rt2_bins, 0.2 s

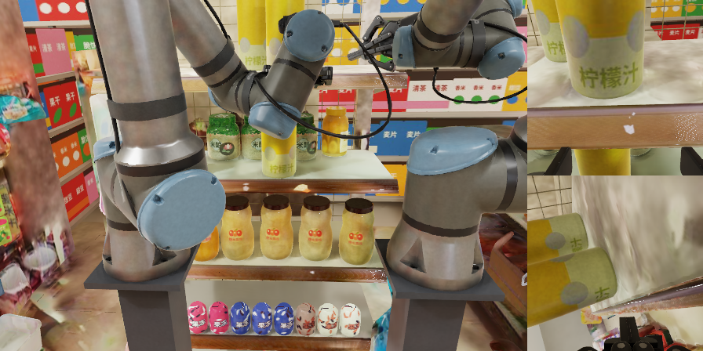R 355 -149 320, 33 87 -36, -33 -25 -91, 1. L 321 -14 265, 94 6 -34, 5 -100 -4, 88. Camera -574 -11 380, 93 8 -36, 7 -100 -2

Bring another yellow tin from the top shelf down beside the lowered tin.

0 134 130 134 127 127 129 255 129 128 131 128 128 126 0
